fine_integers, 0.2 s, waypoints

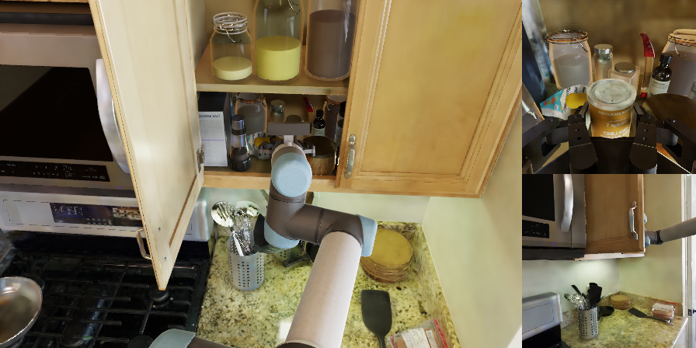R 778 6 593, 94 6 -34, 7 -100 1, 45. Camera -117 -5 1166, 80 7 -60, 8 -100 0
77829,589,59338,-25436,-960,-17810,4455

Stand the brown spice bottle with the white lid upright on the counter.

77829,589,60338,-25457,-982,-17741,456
